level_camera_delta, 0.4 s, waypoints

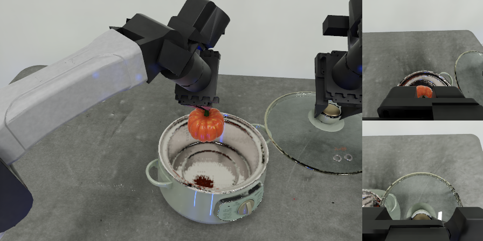R 295 383 441, 8 85 52, 99 0 -14, 42. L 51 382 462, 33 69 64, 94 -16 -31, 4. Camera 601, 0 67 74, 100 0 0

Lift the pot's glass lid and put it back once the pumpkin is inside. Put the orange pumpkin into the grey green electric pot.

R524497490500506500458 L514568476501502500496
